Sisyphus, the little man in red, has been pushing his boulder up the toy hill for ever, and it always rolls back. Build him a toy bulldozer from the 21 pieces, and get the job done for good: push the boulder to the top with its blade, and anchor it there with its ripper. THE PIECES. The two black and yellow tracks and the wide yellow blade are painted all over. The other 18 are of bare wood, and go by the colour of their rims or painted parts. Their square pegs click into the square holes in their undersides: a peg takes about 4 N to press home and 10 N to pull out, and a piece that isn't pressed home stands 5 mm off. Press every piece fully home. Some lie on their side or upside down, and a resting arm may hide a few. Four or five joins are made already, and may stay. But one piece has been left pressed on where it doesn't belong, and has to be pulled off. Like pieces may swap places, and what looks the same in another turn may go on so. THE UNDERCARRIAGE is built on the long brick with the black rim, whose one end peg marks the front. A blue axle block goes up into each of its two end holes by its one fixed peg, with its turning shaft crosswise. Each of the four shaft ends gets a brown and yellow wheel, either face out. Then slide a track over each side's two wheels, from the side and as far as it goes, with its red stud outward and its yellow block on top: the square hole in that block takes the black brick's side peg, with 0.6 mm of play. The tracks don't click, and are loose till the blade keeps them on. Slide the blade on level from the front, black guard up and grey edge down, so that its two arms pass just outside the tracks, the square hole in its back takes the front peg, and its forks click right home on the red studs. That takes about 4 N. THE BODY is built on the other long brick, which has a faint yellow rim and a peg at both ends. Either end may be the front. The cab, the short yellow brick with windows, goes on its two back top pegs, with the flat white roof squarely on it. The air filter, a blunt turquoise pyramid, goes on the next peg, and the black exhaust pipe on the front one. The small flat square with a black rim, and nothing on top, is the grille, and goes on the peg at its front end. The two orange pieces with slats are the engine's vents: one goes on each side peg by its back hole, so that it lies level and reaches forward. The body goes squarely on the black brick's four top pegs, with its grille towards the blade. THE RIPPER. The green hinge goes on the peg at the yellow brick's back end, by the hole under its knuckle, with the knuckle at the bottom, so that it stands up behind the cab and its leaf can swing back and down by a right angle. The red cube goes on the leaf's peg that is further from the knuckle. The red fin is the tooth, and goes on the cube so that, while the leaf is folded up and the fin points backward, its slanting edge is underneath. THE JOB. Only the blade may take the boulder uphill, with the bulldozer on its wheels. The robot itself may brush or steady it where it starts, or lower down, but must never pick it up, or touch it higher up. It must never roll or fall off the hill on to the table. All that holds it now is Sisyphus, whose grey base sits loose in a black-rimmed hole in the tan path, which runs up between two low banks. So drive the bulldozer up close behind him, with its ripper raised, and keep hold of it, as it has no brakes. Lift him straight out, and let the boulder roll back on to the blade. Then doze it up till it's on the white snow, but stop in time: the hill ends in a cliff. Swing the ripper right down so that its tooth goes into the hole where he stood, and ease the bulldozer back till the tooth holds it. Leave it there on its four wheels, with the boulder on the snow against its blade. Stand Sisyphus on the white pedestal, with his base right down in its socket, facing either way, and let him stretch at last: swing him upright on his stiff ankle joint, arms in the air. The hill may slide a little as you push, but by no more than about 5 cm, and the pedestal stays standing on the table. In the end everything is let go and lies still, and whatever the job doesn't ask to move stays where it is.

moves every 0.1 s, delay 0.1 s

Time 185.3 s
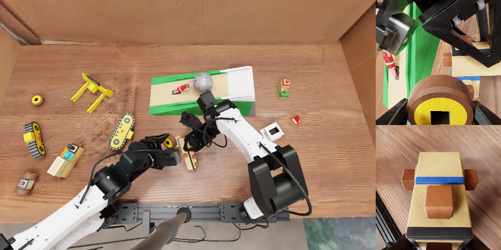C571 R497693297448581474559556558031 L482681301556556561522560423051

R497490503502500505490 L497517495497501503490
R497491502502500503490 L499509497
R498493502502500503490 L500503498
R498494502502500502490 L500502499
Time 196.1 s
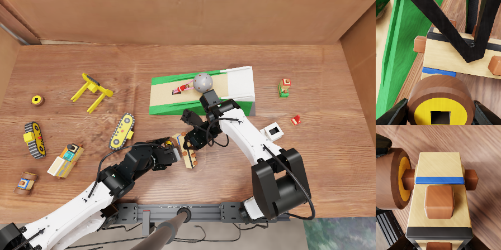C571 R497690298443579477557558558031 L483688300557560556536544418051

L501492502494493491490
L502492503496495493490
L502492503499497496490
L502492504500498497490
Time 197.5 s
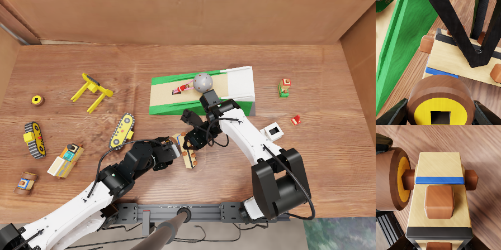C571 R497690298443579477557558558031 L483687300557560556544536418051

L500497501
L500497501
L500497501
L500497501
L500498501
L500498501
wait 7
L501498500
L502498500
L502498500
L502499500
L502500499
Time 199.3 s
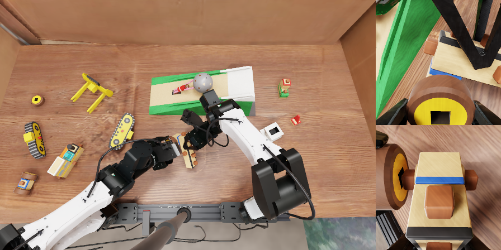C571 R497690298443579477557558559031 L483686300557559557544536418051

L502501499
L501503498
L500505497
L499505498
L497506499
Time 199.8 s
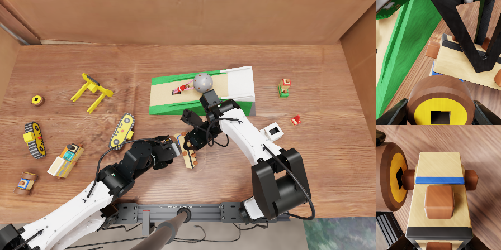C571 R497690298443579477557558559031 L484686301558558557545536418051

L499503500
L502499501
L505500498
L506503495
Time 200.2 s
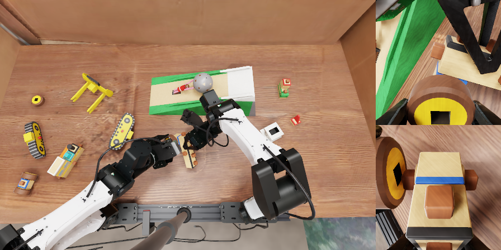C571 R497690298443579477557558559031 L484685302557558558546536419051

L501512492498501502490
L499516490498501502490
L495517493498501502490
L492519494497501503490
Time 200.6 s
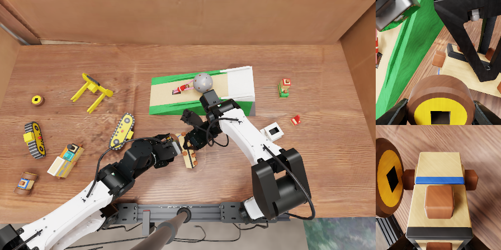C571 R497690298443579477557558558031 L485683302558556559546537419051

L493517495496501504490
L496513497497501504490
L500511494497502504490
L503509494497502503490
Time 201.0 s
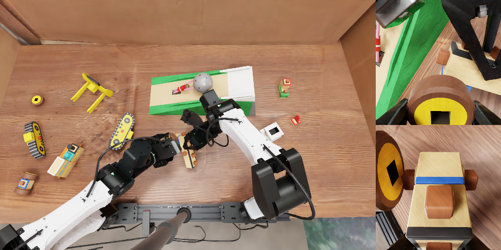C571 R497690298443579477557558558031 L484684302558556559547537420051

L503510493498502503490
L502511492498502502490
L500512492498502502490
L498513493498502502490
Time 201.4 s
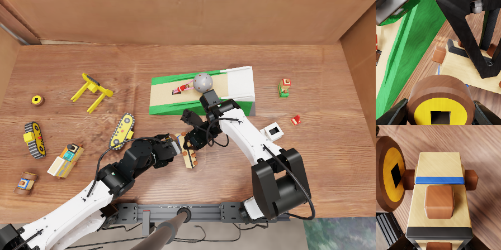C571 R497690298443579477557558558031 L484684302557557558546536419051

L498513494498502502490
L497512495498502503490
L498512495498502503490
L499511495498502503490
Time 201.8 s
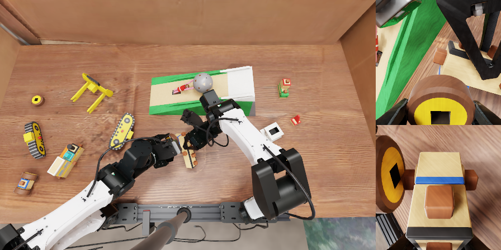C571 R497690298443579477557558558031 L484684302558557559546536419051

L499511494497502503490
L500512494498502503490
L499511494498502503490
L499511494498502503490
L499511494498502503490
L499511494498502502490
L499511494498502502490
L499511494498502503490
L499511494498502503490
L499511495498502502490
L499511495498501502490
L499511494498502503490
L499511494498502503490
L499511495498501502490
L499511495498501502490
L499511495498501503490
L498511495498501503490
L498505497499501501490
L499498498500500500490
L497507493497499500490
L496513490495499500490
L494518488494498500490
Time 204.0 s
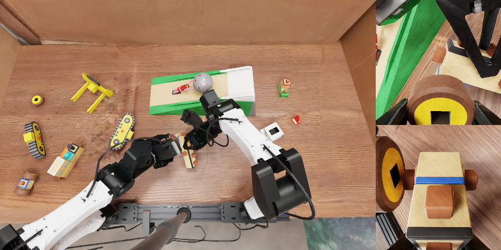C571 R497690298443579477557558558031 L484684302557557558546536419051

L493523486493498501490
L493523486493499502490
L495519488495500502490
L496516490496500501490
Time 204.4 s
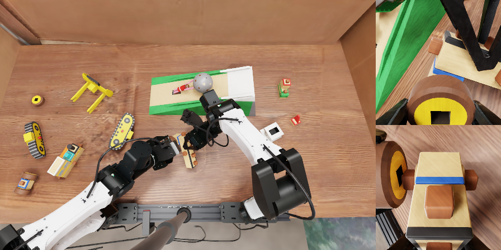C571 R497690298443579477557558558031 L483686301557559558548533419051

L499508493498500500490
L502499497500500498490
L502499497
L502499497
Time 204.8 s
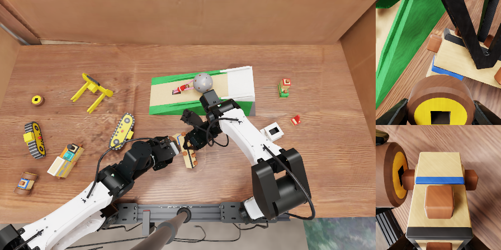C571 R497690298443579477557558558031 L483687300557559557549532419051

L502500496
L502501496
L502501497
L502501497
L501501496
L501501496
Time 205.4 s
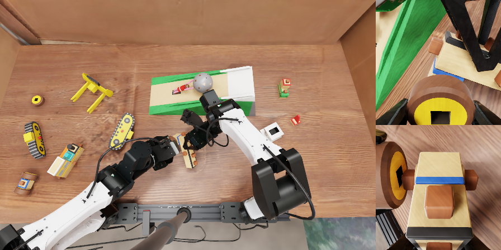C571 R497690298443579477557558558031 L483686300557558558549531419051

L501501496
L501502496
L501502496
L501502497
L501503497
L501504496
L501505495
L501506495
L499507496
L498508496
L498509496
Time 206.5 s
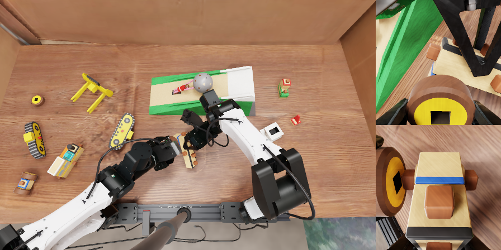C571 R497690298443579477557558558031 L484685300559557558549532419051

L497511495
L496514494498500502490
L495514495497500503490
L493514497497500503490
L496509498497500503490
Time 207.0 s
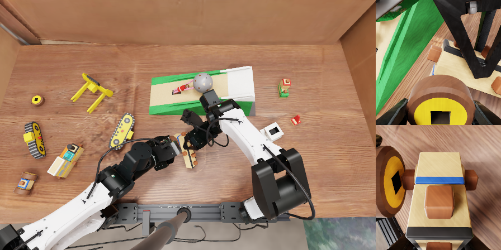C571 R497690298443579477557558558031 L484685300559556558550532419051

L499506499498500503490
L501505497
L504504496
L501509494
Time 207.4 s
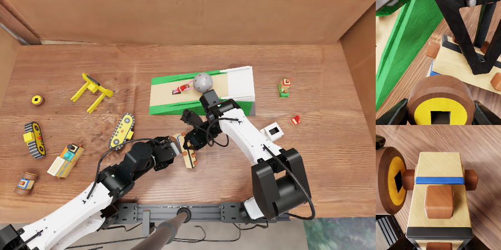C571 R497690298443579477557558558031 L484686300558558558549532419051

L497513494
L494513497
L491516497497500502490
L493512499497500502490
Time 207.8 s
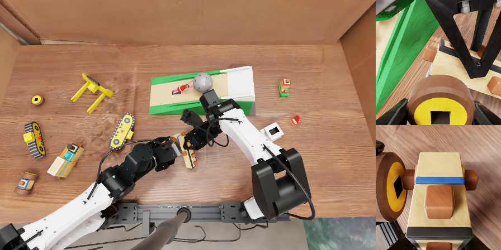C571 R497690298443579477557558558031 L485685300559556558549532419051

L495508501497500502490
L500506498498501502490
L502505497498502502490
L502506495498502502490
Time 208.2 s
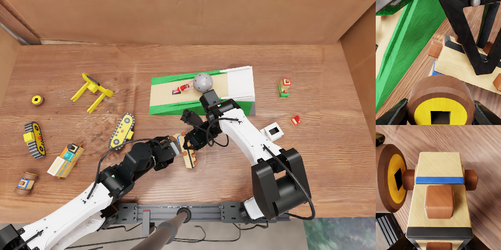C571 R497690298443579477557558558031 L484686300558557559551532420051

L501508495
L500509495
L498510496
L498509497
L498508498
L500507497
L501506497
L501507497
L501507497
L501508497
L500507497
L500507497
L500507497
L500507497
L500507497
L500507497
L500507497
L500507498
